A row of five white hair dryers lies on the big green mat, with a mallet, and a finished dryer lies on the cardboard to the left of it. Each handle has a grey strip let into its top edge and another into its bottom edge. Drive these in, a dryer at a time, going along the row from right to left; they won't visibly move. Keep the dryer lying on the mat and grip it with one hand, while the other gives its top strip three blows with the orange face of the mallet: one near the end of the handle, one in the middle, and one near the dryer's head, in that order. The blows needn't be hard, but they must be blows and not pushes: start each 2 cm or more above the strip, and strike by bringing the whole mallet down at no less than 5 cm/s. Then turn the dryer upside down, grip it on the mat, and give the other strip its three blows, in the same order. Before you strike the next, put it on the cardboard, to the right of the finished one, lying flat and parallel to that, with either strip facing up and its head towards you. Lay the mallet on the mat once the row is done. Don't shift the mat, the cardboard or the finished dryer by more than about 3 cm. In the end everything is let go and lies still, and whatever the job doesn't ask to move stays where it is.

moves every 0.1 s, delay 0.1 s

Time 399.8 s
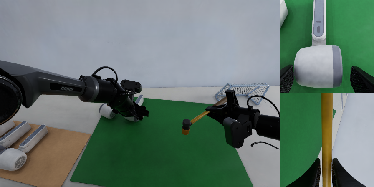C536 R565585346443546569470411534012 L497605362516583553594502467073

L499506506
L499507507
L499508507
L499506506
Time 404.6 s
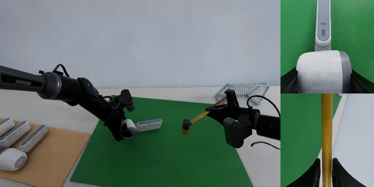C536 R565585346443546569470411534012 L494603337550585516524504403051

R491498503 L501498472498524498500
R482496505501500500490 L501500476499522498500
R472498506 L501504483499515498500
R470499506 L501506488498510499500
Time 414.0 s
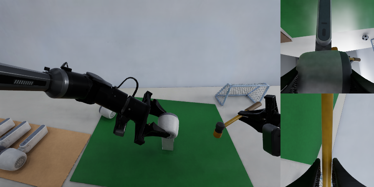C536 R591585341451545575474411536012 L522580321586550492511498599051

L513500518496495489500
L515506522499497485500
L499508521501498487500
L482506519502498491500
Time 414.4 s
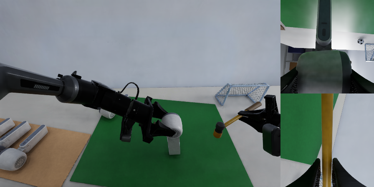C536 R591585341451545575474411536012 L527584324592539491508503600051

R494499504501499499490 L465510517503498501500
R487497507 L456514514503498510500
R488497507 L464513511503498511500
R479497511502498499490 L464516511504497515500
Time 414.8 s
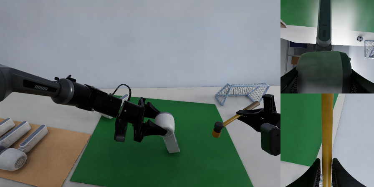C536 R588584342450544574474410536012 L518585326591540490509502600051

R470496514502498498490 L463519511503497518500
R468496515502497498490 L464520511503496518500
R464498512501497498490 L464523511502496519500
R461499510501497498490 L466524511503496519500
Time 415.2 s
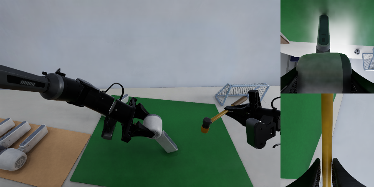C536 R578583346447543573472410533012 L510589326584553491510502600051

R460500510501498498490 L466525511503496520500
R458501507500497499490 L467527510503496520500
R457502505500497499490 L468528510503497520500
R458503503499497499490 L470528510503497519500
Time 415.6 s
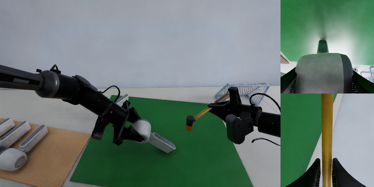C536 R563584350443543570470410531012 L501597327571570492508503600051

R473502501 L478520510503497513500
R477503499499499499490 L481518510503497511500
R478503498 L483519510502497510500
R477504497499499499490 L483520509502497510500
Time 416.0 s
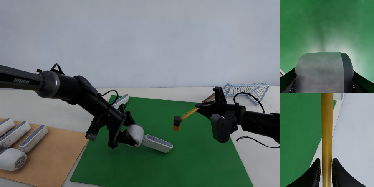C536 R555585350441543568470410531012 L497601327564576493508503600051

R479504497 L484519509502497509500
R483503497499499499490 L486516508503498508500
R488503497 L488513508502498507500
R490504497498499498490 L488512508502497506500
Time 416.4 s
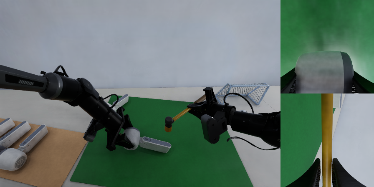C536 R549585350439543567470410531012 L495605327559581493508503600051

R491505496 L489511508502497505500
R491505496 L489511508502498504500
R491504497 L489512508502497504500
R491504497499500499490 L488513508502497504500
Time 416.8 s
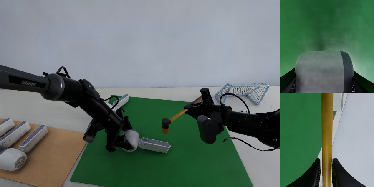C536 R546586349439544566469410531012 L494607327557582493508504600051

R494504496 L489511508503498504500
R497504496 L490508508503498503500
R499505496 L491506508503498503500
R500504497 L491505508503498503500
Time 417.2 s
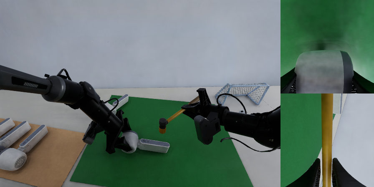C536 R544586349439544566469410531012 L493609327556583493507504600051

R500504497 L491504508503498503500
R500504497 L492504508503498502500
R499503498 L493503507502498502500
R499501499 L496502505
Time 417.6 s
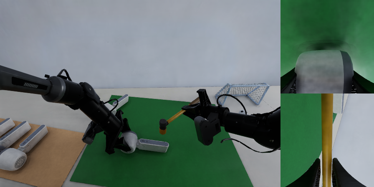C536 R545587349439545565468411533012 L492610328554584494507502600051

L497501504
L498500503
L498499502
L499499502
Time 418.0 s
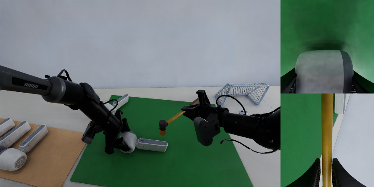C536 R544588348440546565468411533012 L491610329553584495507501600051

hold
L502498499
L502498499
L502498499
L502498499
L501499500
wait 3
R501515497
R502530494
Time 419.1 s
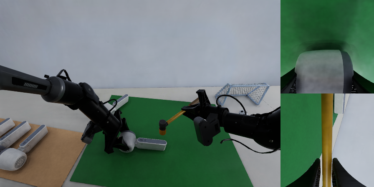C536 R545589348440546565468411533012 L491610329553584496506502600051

R502541492
R501533493
R500512497
R500498500
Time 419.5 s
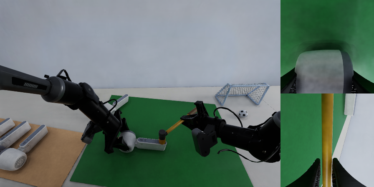C536 R545597346440545566469411533012 L491610329553584496506502600051

R491486503
R483474505
R476466507
R481471508
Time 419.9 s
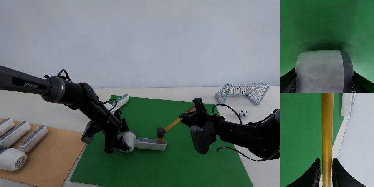C536 R541591347440546565467411532012 L491610329553584496506502600051

R489497504
R494522500
R496538496
R497531496
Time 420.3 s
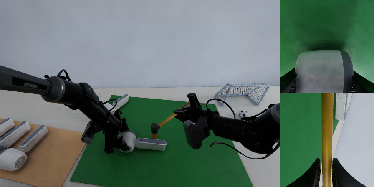C536 R538595347440546565468411533012 L491610329553584496506502600051

R498511498
R498497501
R490485503
R482474505
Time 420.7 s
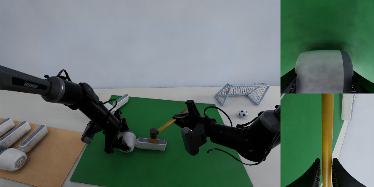C536 R537596347441546566468411533012 L491610329553584496506502600051

R475465508
R480469509
R488496504
R493521499
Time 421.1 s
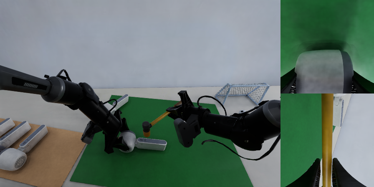C536 R530587348439546565467411532012 L491610329553584496506502600051

R495537496
R497531496
R498512498
R498496501
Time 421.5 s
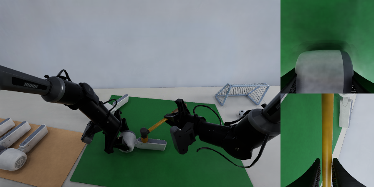C536 R529596347440546566468411533012 L491610329553584496506502600051

R501489502502499501490
R504482503504499501490
R512473505506499502490
R521468507507499502490
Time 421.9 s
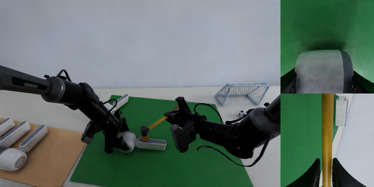C536 R530591348440543567468410530012 L491610329553584496506502600051

R517478504504500502490
R519484503503500501490 L499495500
R523488502 L498491499500499500500
R527490502 L489483497500494500500
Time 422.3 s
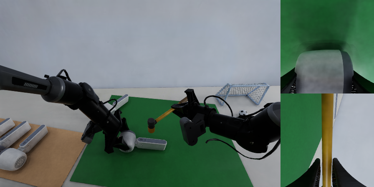C536 R537585350440540570469409526012 L491610329554584496505501600051

R525492501 L479478494499489500500
R520495500500499500490 L467481489498483501500
R518495501 L459487486498480501500
R512495501 L468495489498485501500
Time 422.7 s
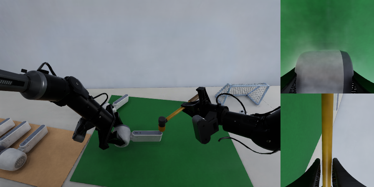C536 R545584350441541569468409527012 L483602327555584505489501599051

R511495501 L467497490498484501500
R511494501501499501490 L464497490499481501500
R509494502 L471498491499484501500
R509495502 L469498491499482501500
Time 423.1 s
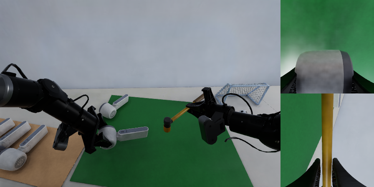C536 R549584349441542569468410528012 L473600324552584515471501596051

R510495502501500501490 L464498490498480500500
R508495503 L471499491498484500500
R508495502 L469500491498483500500
R509495502 L464500490499481500500
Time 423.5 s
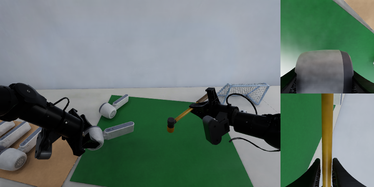C536 R552585349442543569468410529012 L464598322549584524454501589051

R508495502 L471501490499485501500
R508496502500499501490 L469501489499483501500
R508496502 L464501489498481501500
R506496502 L471502490498485501500
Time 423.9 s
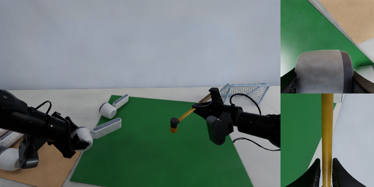C536 R554584349442543569468410529012 L454596319543584534437501577051

R507497501 L468503489498484501500
R509497501500500500490 L464503488499481501500
R507497502 L471503489498485501500
R507497502 L469504488498484501500
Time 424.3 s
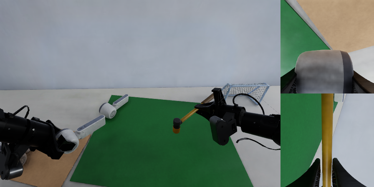C536 R556585348442544568468410530012 L443596317536584542423501563051

R508498501 L464504487498481501500
R508497502 L471505488498485501500
R507498501 L469506488498484501500
R507498501500500501490 L464507487498482501500
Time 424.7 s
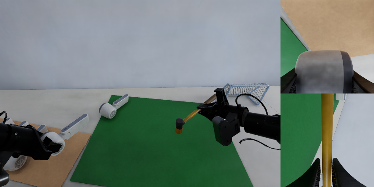C536 R558585348442545569467411531012 L434596314528584547413501549051

R506497501 L472507489498485500500
R506498501 L472512489499485500500
R507498501 L472515489499485500500
R506498501 L477514490499488500500
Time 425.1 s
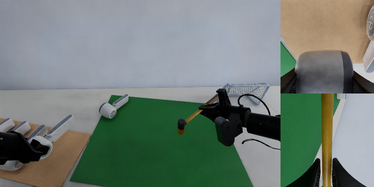C536 R560585348443545569467411531012 L425598311518584551405502531051

R506498501500500501490 L484517493499492501500
R505498501 L490520494499495500500
R505498501 L493522494498496500500
R505498501 L496521494498497499500
